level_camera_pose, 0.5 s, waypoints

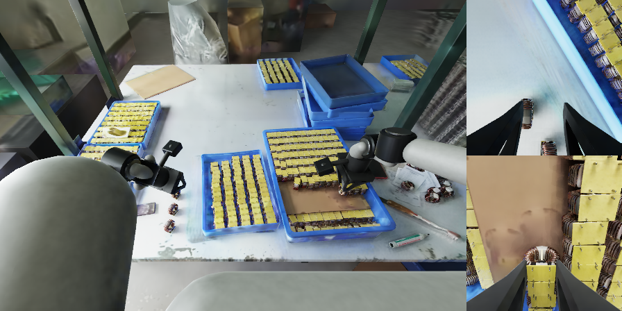R 327 560 426, 0 100 0, -6 0 100, 26. L -180 570 448, 32 84 43, 88 -10 -46, 37. Base. Camera 643, -1 71 71, 100 1 0
R582640356500600500494500600026 L455643362532584543588490454037 B500500500

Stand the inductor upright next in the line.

R581633356482598501492497600017 L465627360556572541582461457038
